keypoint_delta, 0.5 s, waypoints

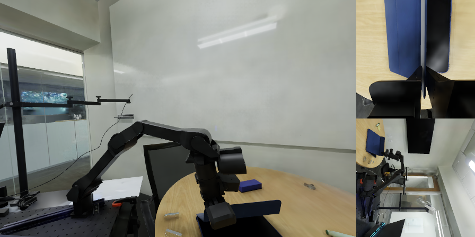R 102 321 417, 21 96 20, 9 19 -98, 2. Camera 436, 0 7 100, 100 4 0

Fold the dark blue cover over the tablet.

R502528492495501494495500502
